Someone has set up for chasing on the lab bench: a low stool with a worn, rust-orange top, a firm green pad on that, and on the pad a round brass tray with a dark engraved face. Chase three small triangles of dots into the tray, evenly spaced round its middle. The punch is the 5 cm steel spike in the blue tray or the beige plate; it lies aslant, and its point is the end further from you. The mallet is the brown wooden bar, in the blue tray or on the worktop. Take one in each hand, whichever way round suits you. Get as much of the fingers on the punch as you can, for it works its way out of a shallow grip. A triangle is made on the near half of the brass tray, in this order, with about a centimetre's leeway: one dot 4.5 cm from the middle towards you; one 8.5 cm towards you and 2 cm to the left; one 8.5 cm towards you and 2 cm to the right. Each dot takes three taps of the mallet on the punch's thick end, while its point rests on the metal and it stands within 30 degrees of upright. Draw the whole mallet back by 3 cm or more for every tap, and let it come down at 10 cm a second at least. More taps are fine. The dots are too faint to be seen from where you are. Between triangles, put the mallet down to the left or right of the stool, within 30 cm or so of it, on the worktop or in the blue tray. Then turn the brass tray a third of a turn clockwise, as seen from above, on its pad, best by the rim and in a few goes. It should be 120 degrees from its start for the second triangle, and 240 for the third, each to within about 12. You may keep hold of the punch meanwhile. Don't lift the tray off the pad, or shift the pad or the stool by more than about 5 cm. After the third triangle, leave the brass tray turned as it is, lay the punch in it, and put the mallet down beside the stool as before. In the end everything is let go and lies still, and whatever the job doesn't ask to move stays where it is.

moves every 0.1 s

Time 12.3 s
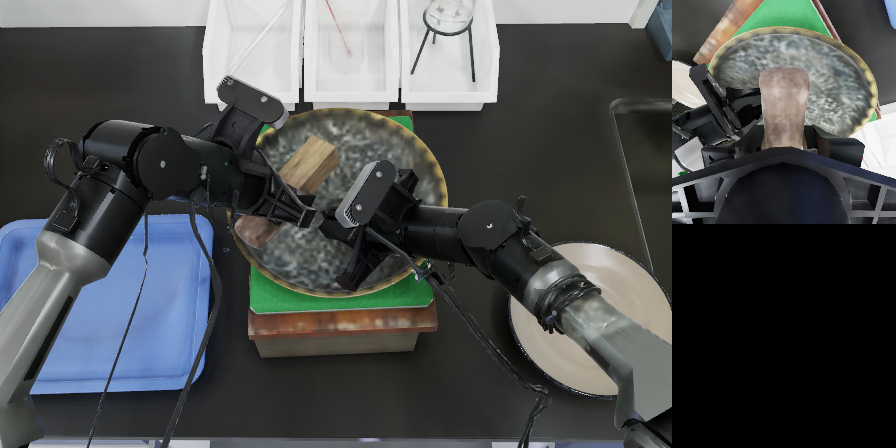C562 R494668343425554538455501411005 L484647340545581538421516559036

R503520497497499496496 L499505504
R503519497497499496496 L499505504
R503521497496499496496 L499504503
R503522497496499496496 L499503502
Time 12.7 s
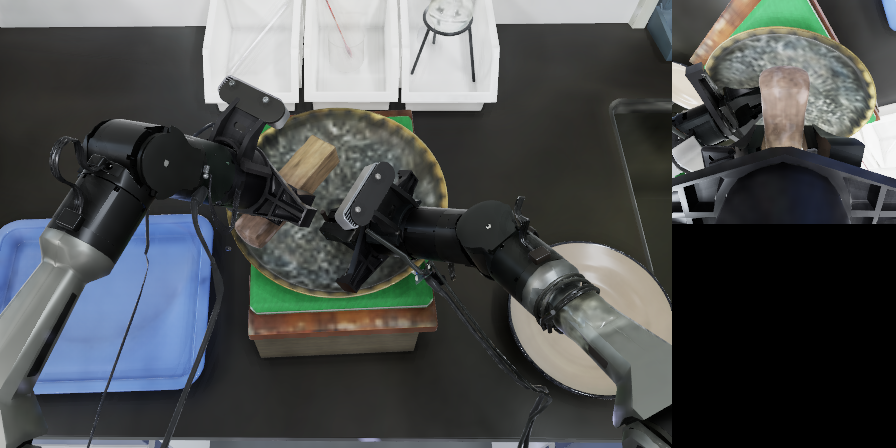C562 R494669343426555538455502410005 L484648341544581538421516559036

R500500500500500500496 L500500500
L500500500
R500503500
R500503500
R501508499498500499496 L504512498499500500490
R502512498497500499496 L509525496498501501490
R503514497497500498496 L512536494497501502490
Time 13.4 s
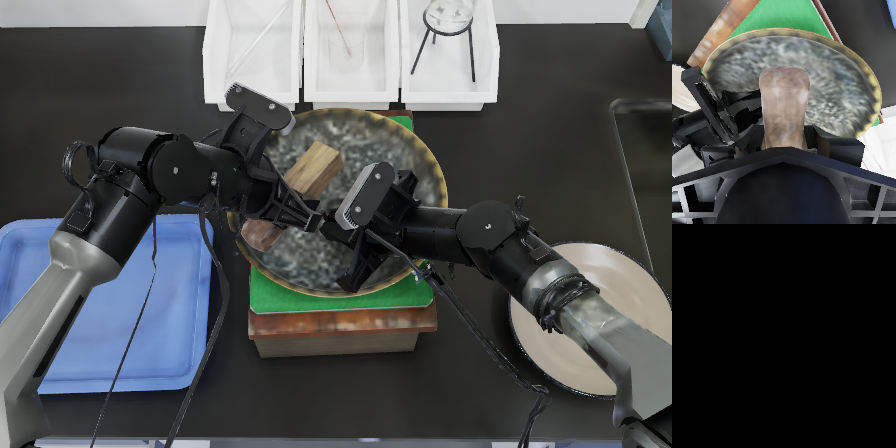C562 R494669343426555538455502410005 L486652341544582537421516559036

R503517497497499497496 L512540493497501502490
R503516497497499497496 L512542494
R502514497497500498496 L511542494
R502513497497500498496 L495489501501500499490
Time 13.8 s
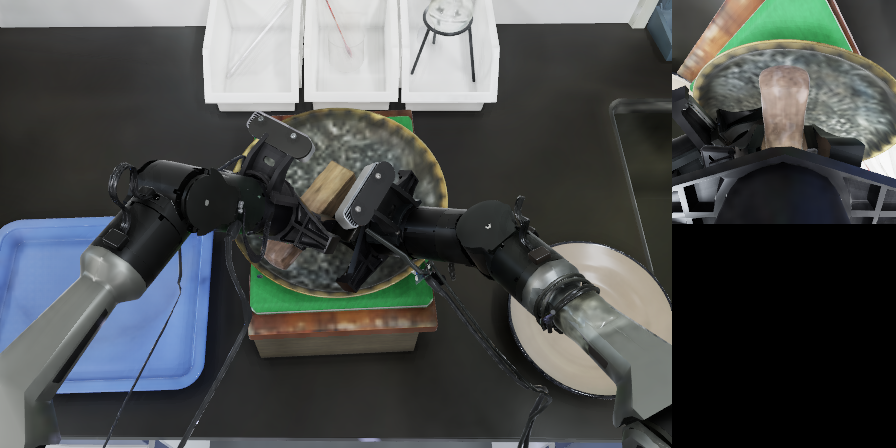C562 R494669343426555538455501411005 L490661341544581539421515559036

R502512497497500498496 L478446503499501499490
R502513497497499498496 L482465498496501501490
R502514497498499498496 L492493495498501501490
R502515497498499497496 L505526490496501502490
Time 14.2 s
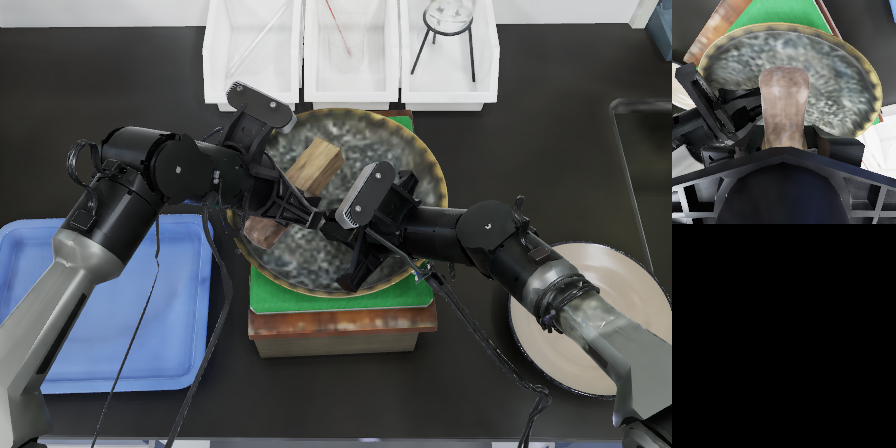C562 R494669343426555538455501411005 L486653342544581538421516559036

R503516497497499497496 L511539489496502503490
R502515497497499498496 L513540491
R502514497497499498496 L512541493
R502513497498499498496 L494489501501500499490
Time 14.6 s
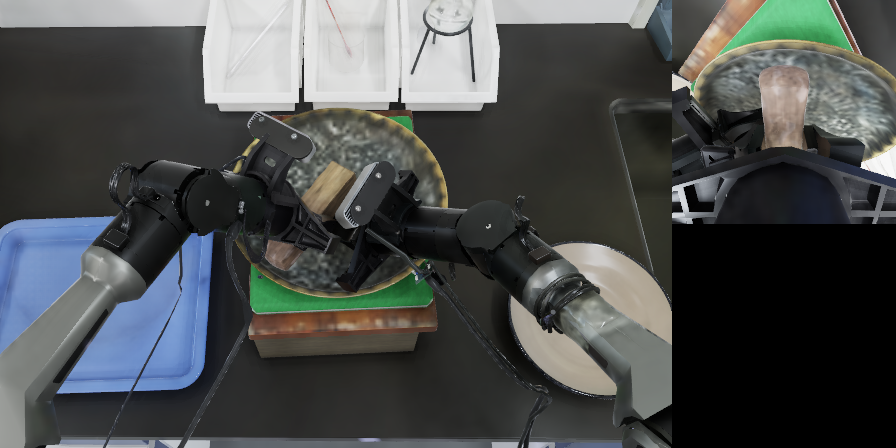C562 R494669343426555538455501411005 L490661341544581539421515559036

R502512497 L477446504499500500490
R502513497498499498496 L482465498496501501490
R502515497497499498496 L492493495
R502516497497499497496 L504527491496501502490
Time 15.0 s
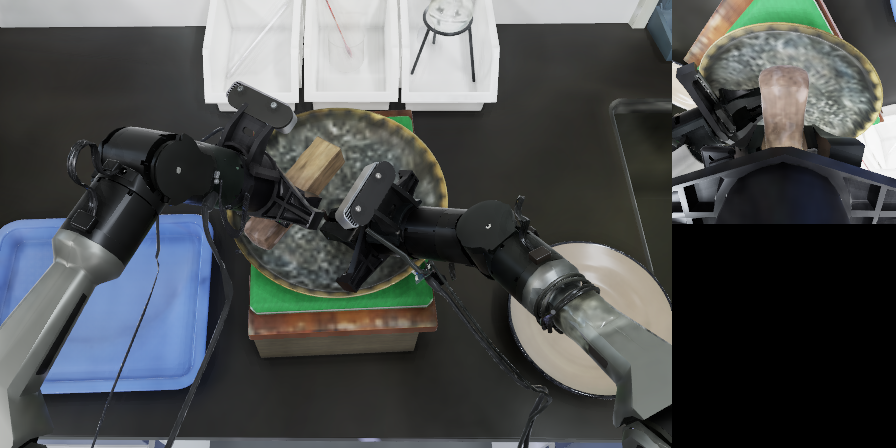C562 R494669343426555538455501411005 L486653342544581538421516559036

R502516497497499497496 L510540489495502503490
R502515497497499498496 L513540491498501502490
R502514497497499498496 L512541493
R501502497499500500496 L495489501501500499490
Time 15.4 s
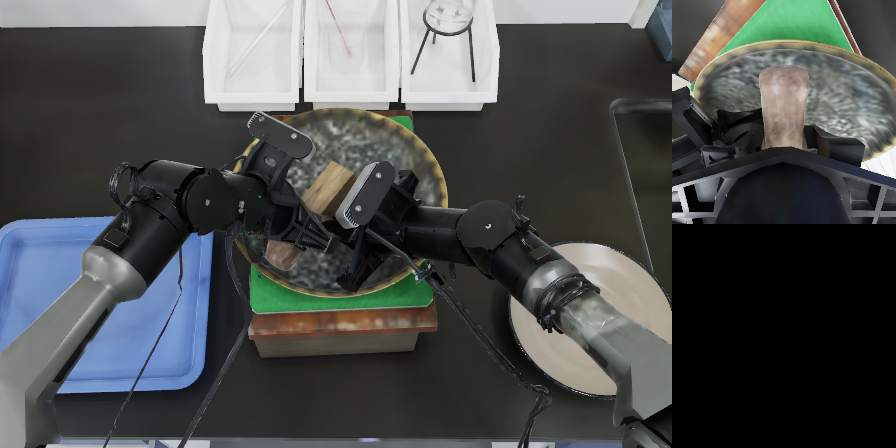C562 R494669343426555538455501411005 L490661341544581539421515559036

R500489497501501503496 L477445504500500499490
R494487485501498503496 L471451488
R489485473502495502496 L471466474
R486492469501493501496 L478489466
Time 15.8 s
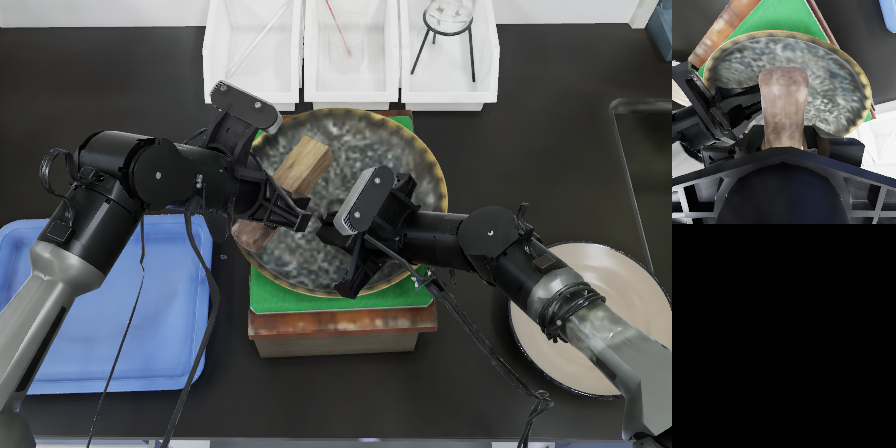C562 R492666339424554537457502410005 L482647338544580540420515558036

R486501470499493500496 L485499465497502501490
R492514481497496498496 L495515475496502502490
R497522490495498497496 L503528483496502502490
R500520495496498496496 L509537488496502502490
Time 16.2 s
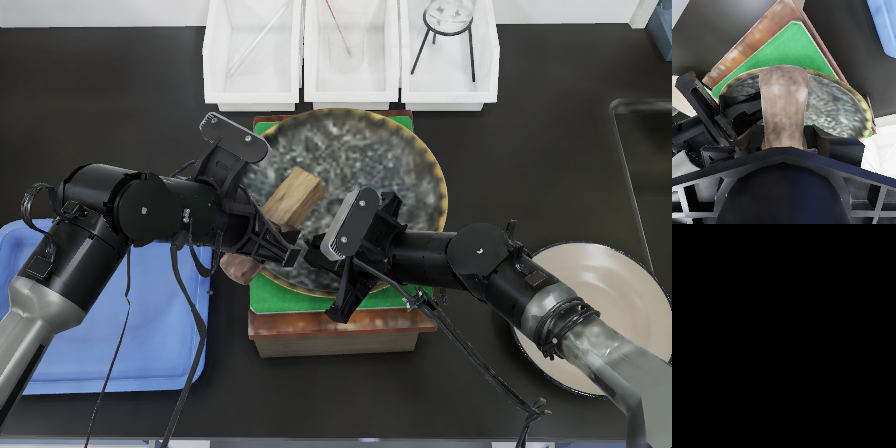C562 R489668333423555532462501407005 L481652331543582537421516559036

R502519498497499496496 L512540491497501502490
R501515498498499497496 L512540493
R501513498497499498496 L512542493
R501512498497499498496 L494491502501500499490
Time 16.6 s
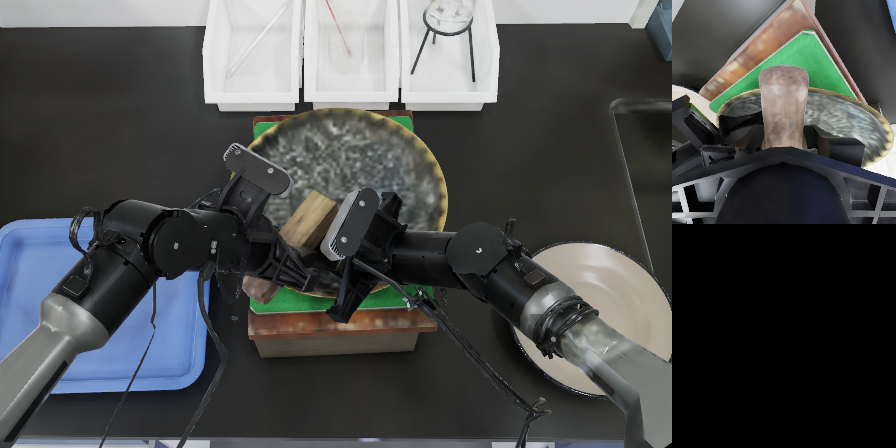C562 R490669333423556532462501408005 L485660330544581539421515559036

R500511497 L477445506500500499490
R499512497497499498496 L483464500496501501490
R500513496497499498496 L494496496497501501490
R500514496498499498496 L507531490495502502490
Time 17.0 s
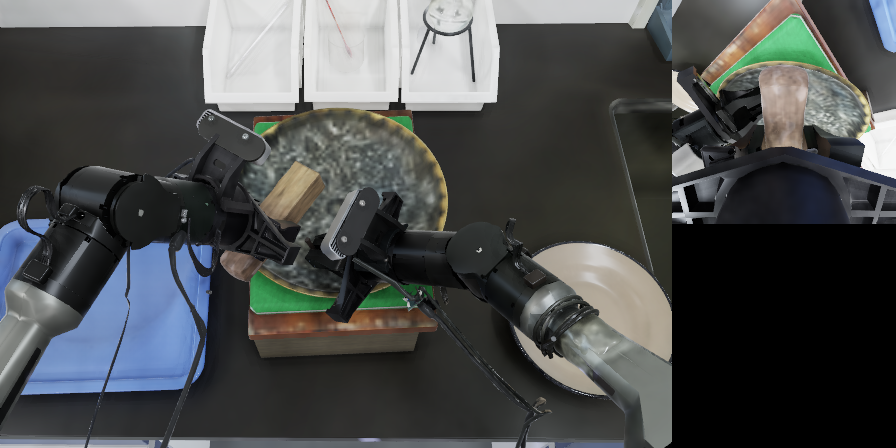C562 R490669333424556532462501408005 L481651331544581539420515559036

R500515497498499498496 L511544489494502503490
R501514497497499498496 L513544492497501502490
R501513497497499498496 L513545494
R500512497497500499496 L496493502500500500490
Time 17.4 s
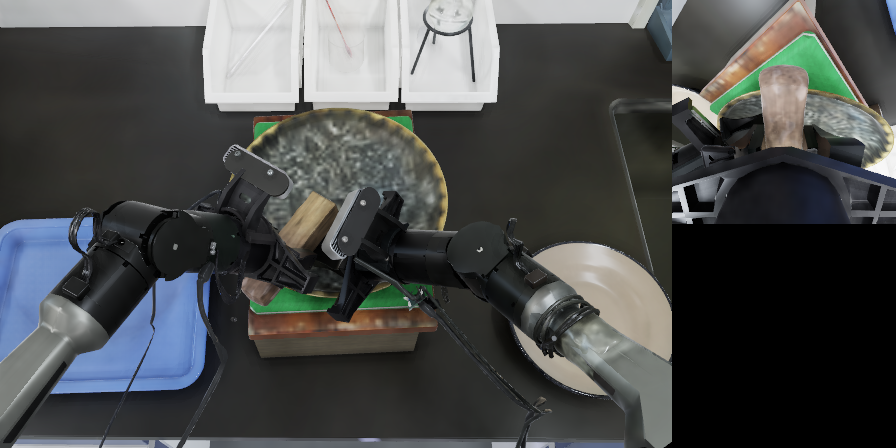C562 R490669333424556533462502408005 L485660329544581538421515560036

R499511497497500499496 L478444507500500499490
R499512496497499499496 L483463500497501501490
R499513496497499498496 L493496496497501501490
R500514496497499498496 L506531491495502502490
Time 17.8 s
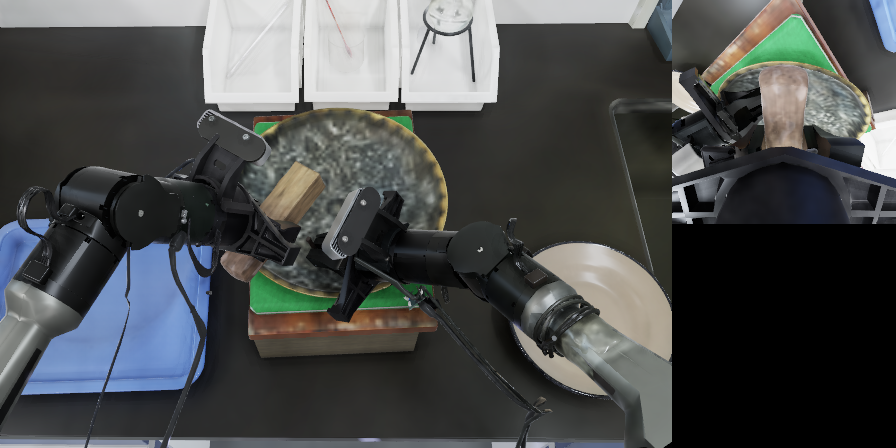C562 R490669333424556533462502408005 L481651331544581539420515559036

R500515496497499498496 L511544490494502503490
R500513496497499498496 L513545492497501502490
R499512496497499499496 L514545493
R499500497498500501496 L496493502500500500490
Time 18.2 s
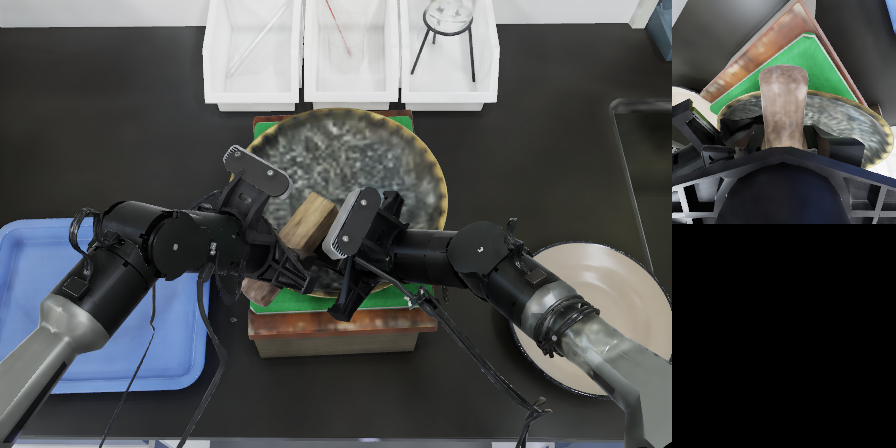C562 R490669334424556533462502408005 L485660329544581538421515560036

R498488496500500504496 L478444508500500499490
R510487496500503503496 L491450503
R523487497501505503496 L509469501
R528493498500506501496 L524496497
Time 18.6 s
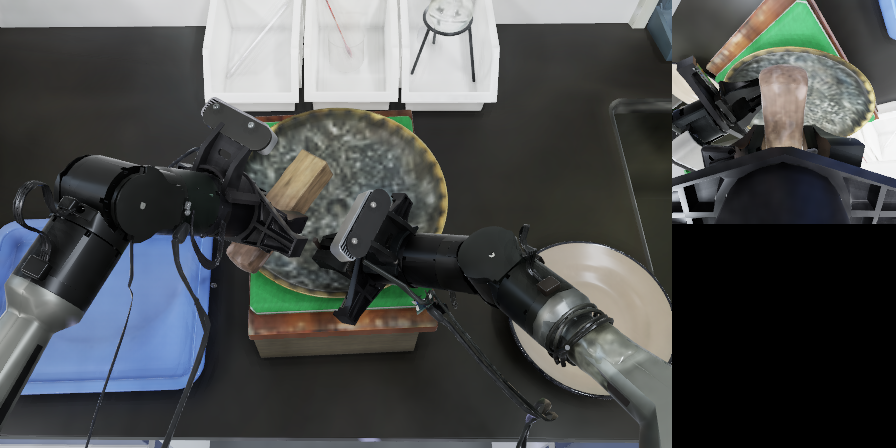C562 R492667332424555534460501408005 L483645332545579541421515559036

R528500501498507500496 L526509497496501501490
R518512501496504498496 L519523496495500502490
R510520501495502497496 L514532495496500503490
R506519500497500496496 L512538496497500503490
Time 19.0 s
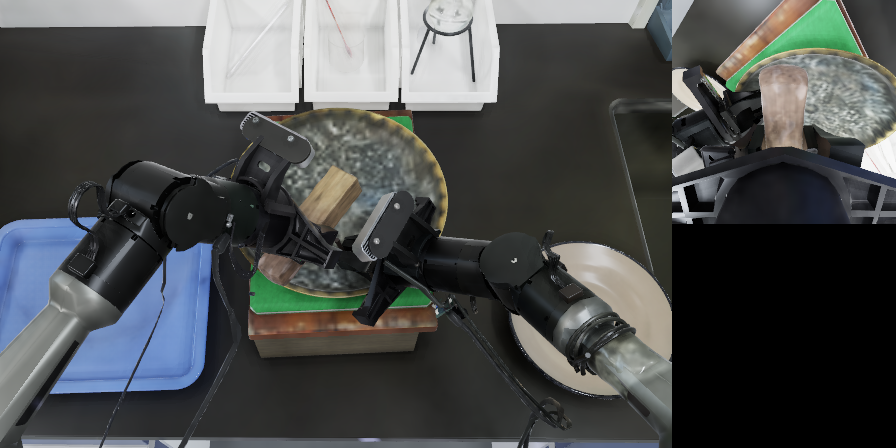C562 R499668332426556537455500410005 L491651330545581537422516560036

R505518500497499496496 L511543496497500503490
R504514501498500497496 L511545496
R504512501498500498496 L511545496
R504512501 L494491503501499500490
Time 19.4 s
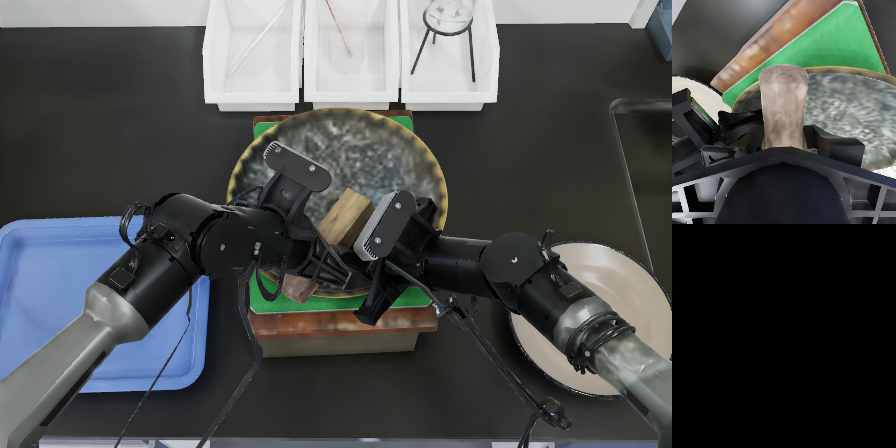C562 R499669333426556537455500411005 L495660330545581538421516560036

R502511499 L477446507501500500490
R501512498498499498496 L480465502498501502490
R502513498498499498496 L491495498498501502490
R502513498498499497496 L504528492497501503490
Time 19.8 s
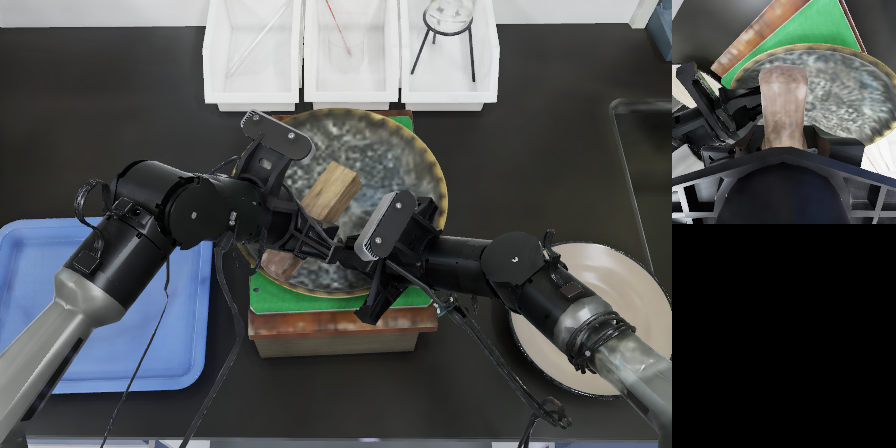C562 R499669333426556537455500411005 L491651332545581538421516559036

R502514498497499497496 L510541490496502504490
R502513498497499498496 L512543492498501502490
R502512498497499498496 L511543495
R501511498497499498496 L494491503501499500490
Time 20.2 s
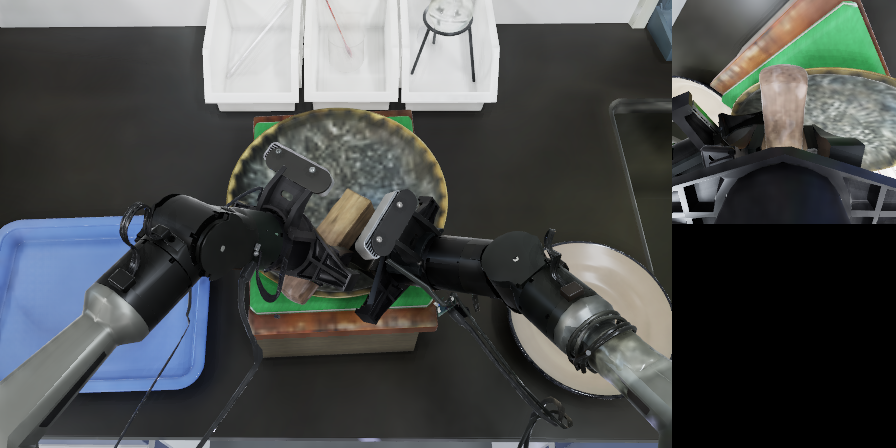C562 R500669333427557538455500411005 L495660330545581538421516560036

R500510498497499499496 L477445507501500500490
R500511497498499498496 L481464502498500502490
R500513497498498498496 L491494498498500502490
R501513497497499498496 L504528492496501503490
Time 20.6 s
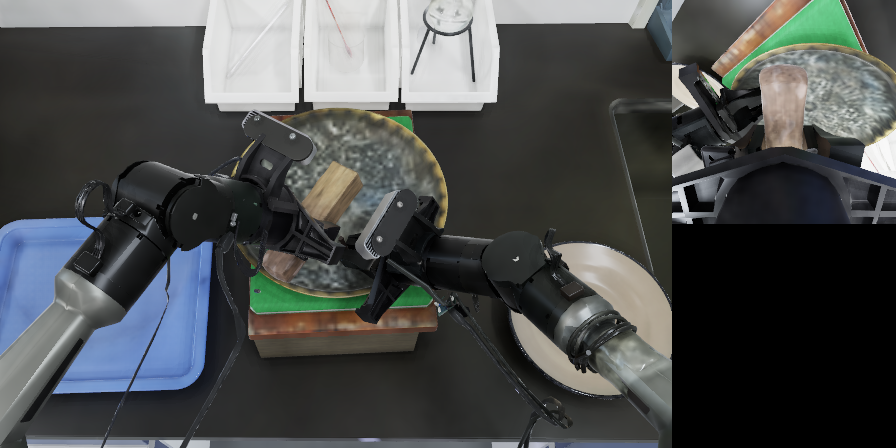C562 R500669333427557538455500411005 L491651331545581538421516559036

R501514497497499497496 L509541490496502504490
R501513497497499498496 L511543493498501502490
R501512498497499498496 L511544495
R500500498499500500496 L494491504501499500490
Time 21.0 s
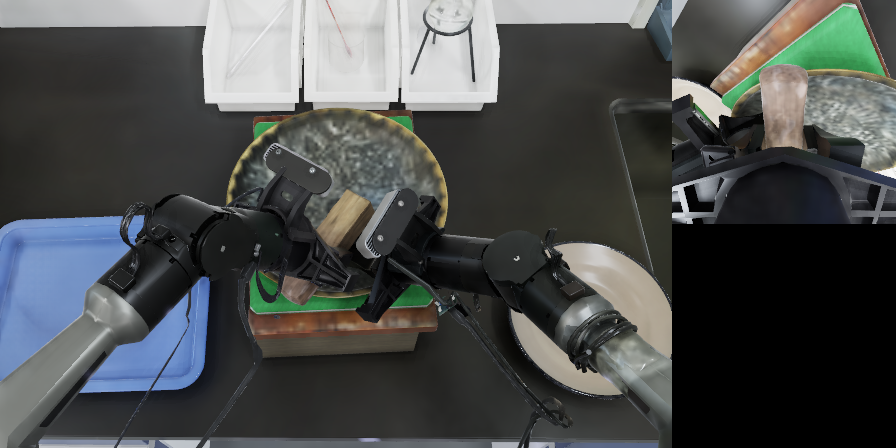C562 R500669334427557538454500411005 L495660330545581538421516560036

R499489497501500503496 L477444508501500500490
R499490497 L477450504
R499493497 L483468502
R499496498 L492493497
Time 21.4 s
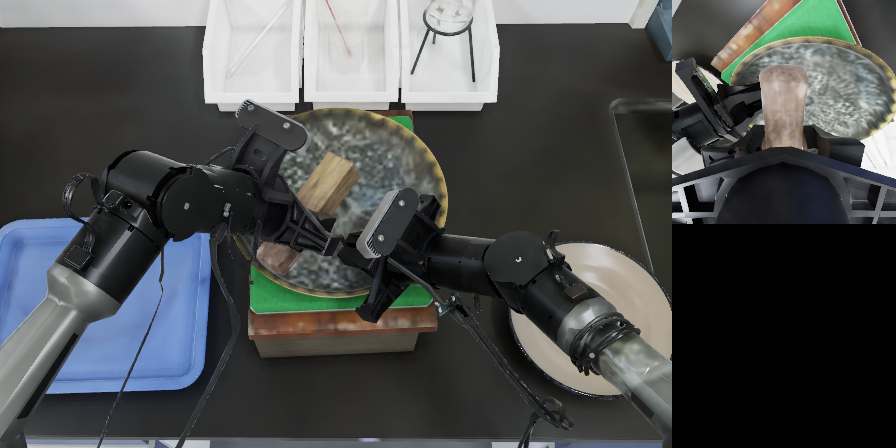C562 R500667333426556538454500411005 L490647333545580539421516559036

R499497498 L497502494
R499498498 L497502496
R499498498 L497501496
R499498498 L498501497
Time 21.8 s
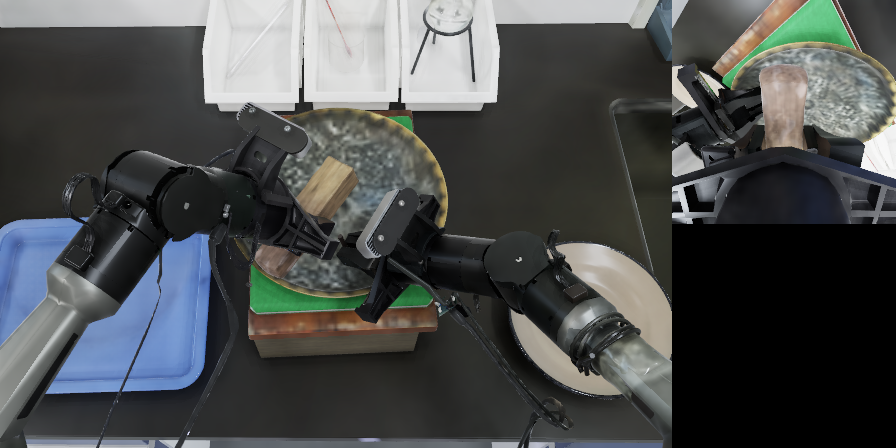C562 R499667333426555538454500411005 L490647332544581538421515560036

R500499498 L499500498
hold
hold
hold
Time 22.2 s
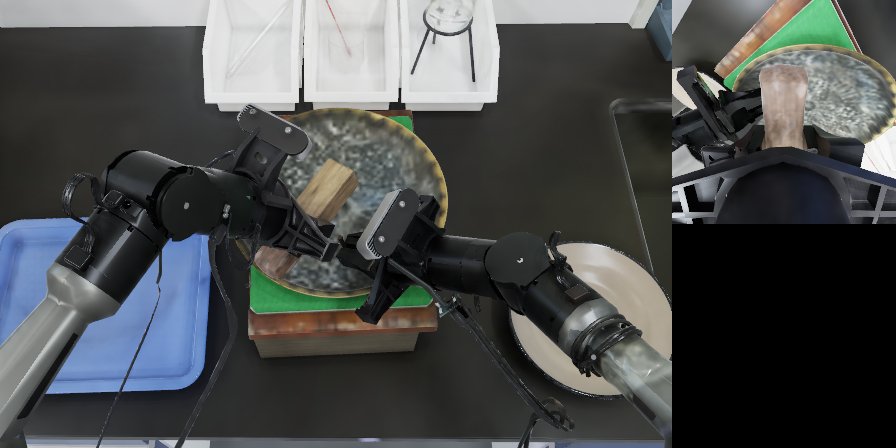C562 R499666333425555538455500411005 L490648332544582537421516560036

hold
L482504503501494500490
L465508506502489500490
R500491504502501501496 L441515512505481501490
R501482507505501502496 L426519518507476502490
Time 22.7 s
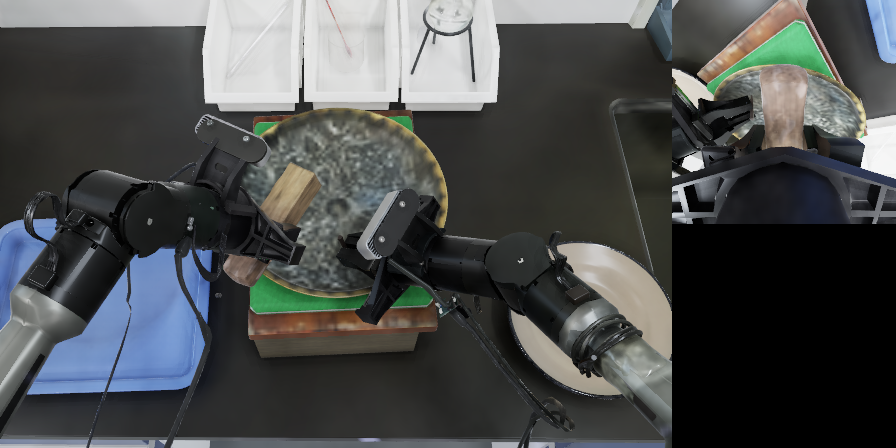C562 R499666333425555538455500411005 L477651332539581543415515550036

R502480518505503503496 L420529520508473503490
R503480529506504503496 L420536521507473505490
R503484536505505502496 L427547519504476506490
R503491538503505502496 L434555518501479507490
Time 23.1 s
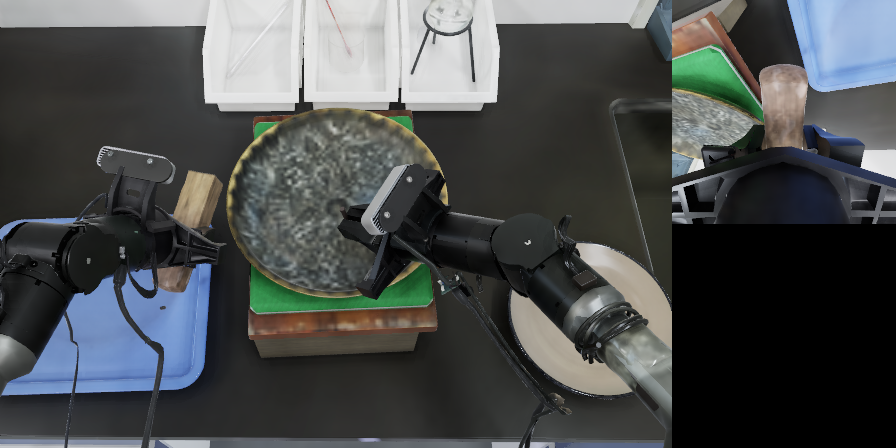C562 R500659340425550544452504413005 L451663335521581555403509524036

R502498527501504501496 L445563515498483508490
R502500516 L452569514495486508490
R501500508 L458576512492489508490
R501499506 L461579510491491508490
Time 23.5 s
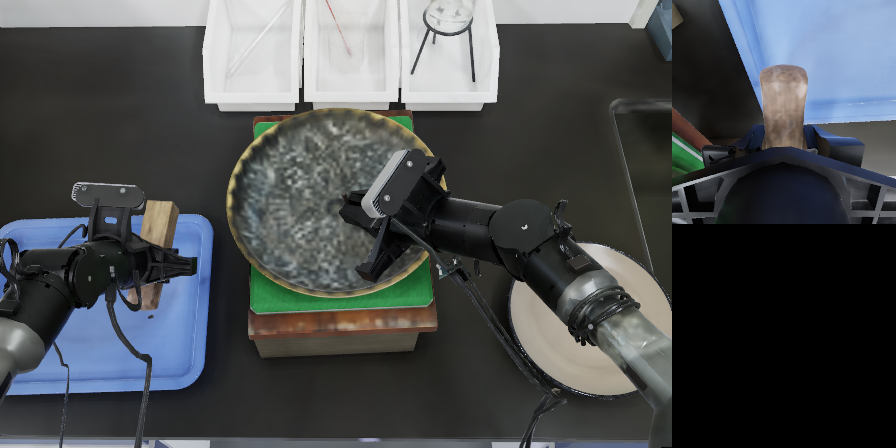C562 R500660344426549545450504413005 L436684337506585552400503507036

R501499506 L471575507490494507490
R501499506 L480571505488497505490
R501499506 L489555503491500504490
R501499504 L494542501494501503490
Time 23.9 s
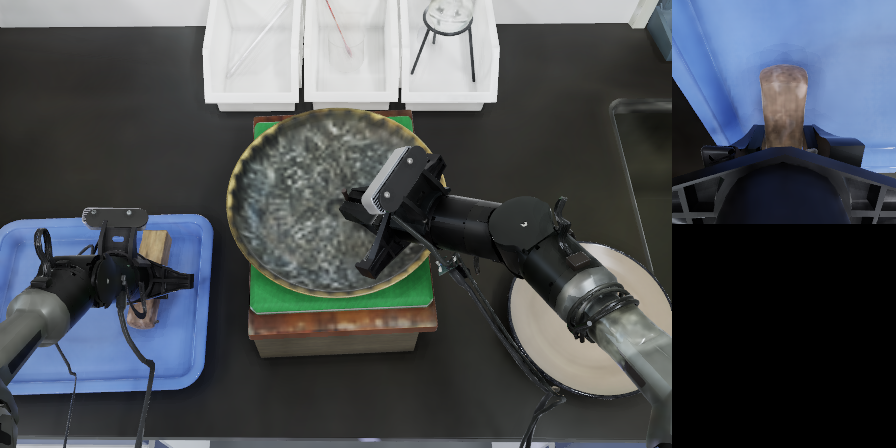C562 R500660345426549546450504414005 L430704338501591542400500502036

R500499502 L497525500497501502490
L498515500498502502490
L498510498499502502531
L498508498499502502531
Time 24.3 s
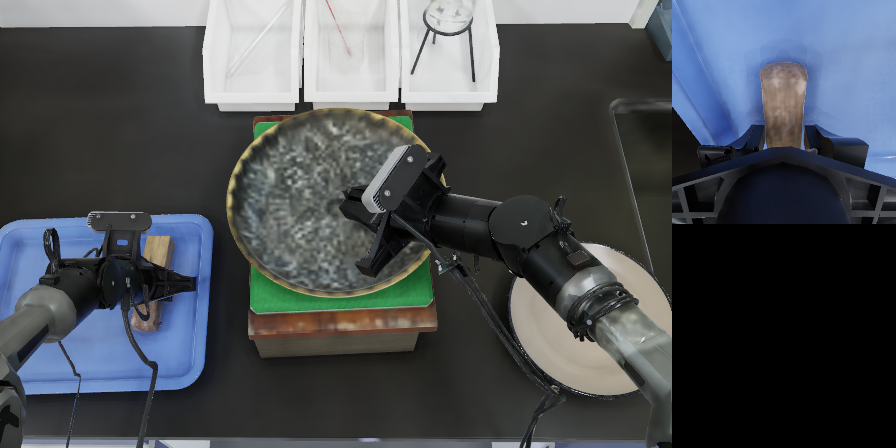C562 R500659345426549546450504414005 L430707339501591542400500502049

L498508498498502502525
L498509496497502502506
L498508496497501502500
L499507496
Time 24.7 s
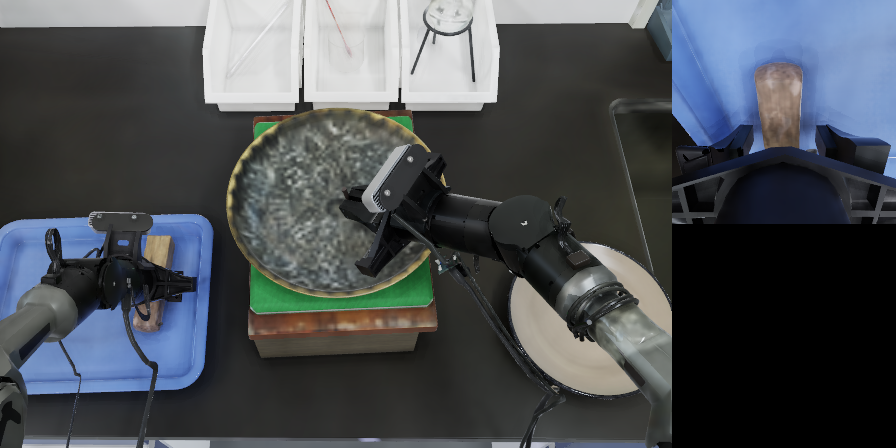C562 R500659345426549546450504414005 L430708338500591541400499503064

L499504497
L500503498
L501501499
hold
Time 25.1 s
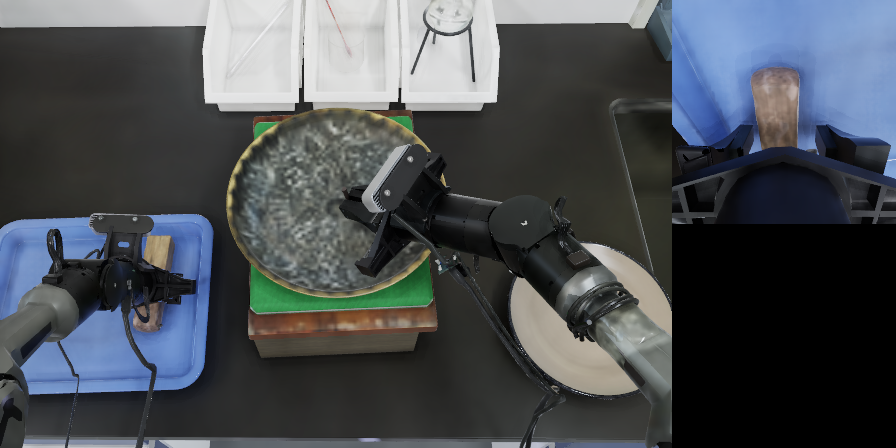C562 R500659345426549546450504414005 L429709338499591540400498503064

hold
hold
L501484500506499498500
L501469500512497496500
